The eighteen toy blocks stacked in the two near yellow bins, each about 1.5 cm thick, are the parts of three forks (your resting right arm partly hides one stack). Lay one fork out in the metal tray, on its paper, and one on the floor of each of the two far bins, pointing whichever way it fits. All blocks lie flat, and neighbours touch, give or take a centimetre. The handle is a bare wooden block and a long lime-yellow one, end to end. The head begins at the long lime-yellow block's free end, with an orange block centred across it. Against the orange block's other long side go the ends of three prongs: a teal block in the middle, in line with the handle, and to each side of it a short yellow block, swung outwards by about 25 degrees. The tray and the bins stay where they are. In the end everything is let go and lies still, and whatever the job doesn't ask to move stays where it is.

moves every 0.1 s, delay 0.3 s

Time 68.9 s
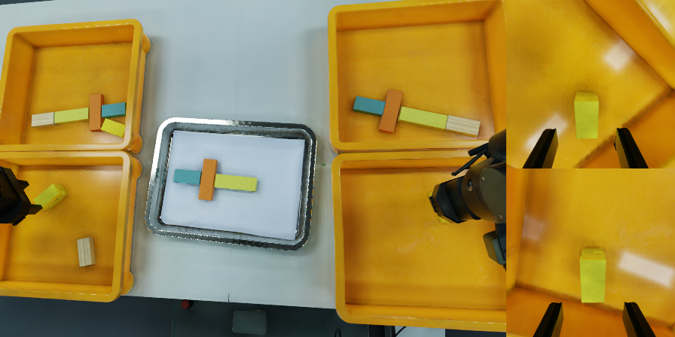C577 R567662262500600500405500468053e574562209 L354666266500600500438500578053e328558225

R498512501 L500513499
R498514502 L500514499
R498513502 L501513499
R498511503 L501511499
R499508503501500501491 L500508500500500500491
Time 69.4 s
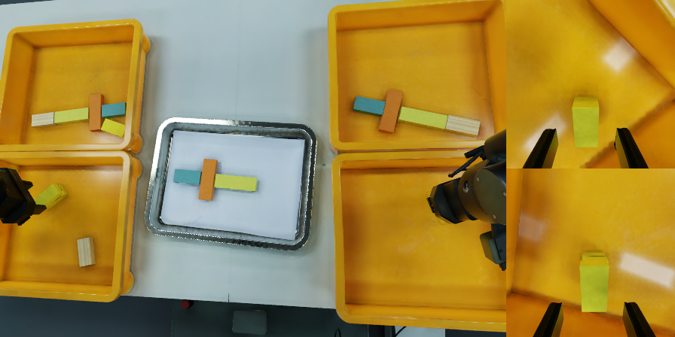C577 R566667262501600499405500468053e574565210 L354670265500600500437500578053e329561225

R499505502501500501491 L500505500500500500491
R499502501500500500460 L500502500500500500460
R499501502500500500460 L500501500500501500460
R499500502500500500468 L500500500500501500468
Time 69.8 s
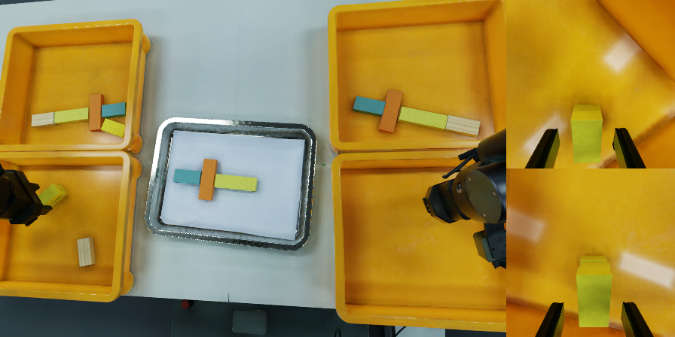C577 R566670262500600500405500468039e573568210 L354674265500600500437500578038e329565224

R499500501500500500473 L500500500500500500472
R499500501500500500473 L500500500500500500472
R499500501500500500473 L500500500500500500472
R499495501 L500495500
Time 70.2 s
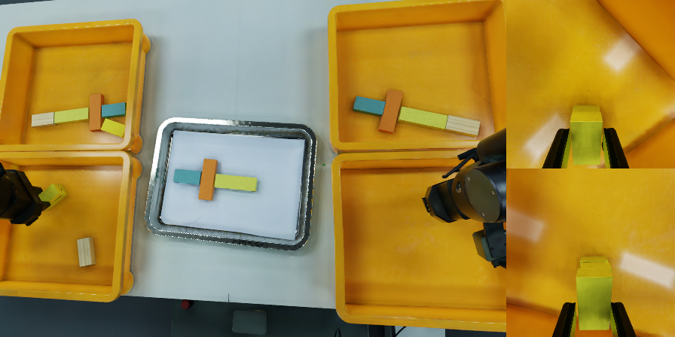C577 R566670263500600500405500468029e573568210 L354674265500600500438500578028e329564224

R499489500 L500489500
R499479502500493500490 L506478500500502500490
R497472502500486500490 L512470500500503500490
R489467512500480500490 L531470501500505500490
R482466518500477500490 L546473500500506500490
R470472532501473500490 L562480502501508499490
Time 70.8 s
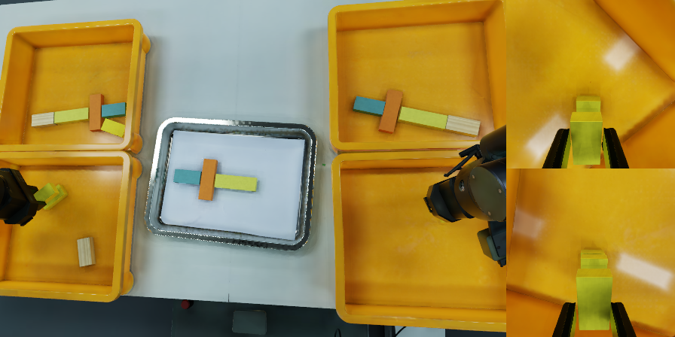C577 R565661264500600499411500455029e574562212 L358664265500600500440500580028e329562226

R463480539501471500490 L566487503501508499490
R456490544501470501490 L571492503500508498490e525558516
R456496545501469501490e481536538 L570495504500508499490e534561520
R456500544501470501490 L571498503501507499490
